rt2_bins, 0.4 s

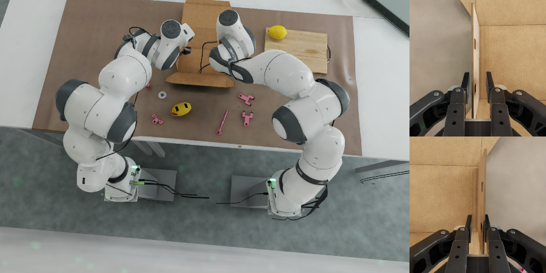R 559 -68 89, 16 -6 -98, 1 -100 7, 20. L 564 174 90, 33 6 -94, 0 -100 -7, 25. Camera -141 -8 1182, 26 1 -97, 8 -100 1

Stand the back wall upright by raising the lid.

0 128 128 128 128 128 128 198 128 128 128 128 128 128 182
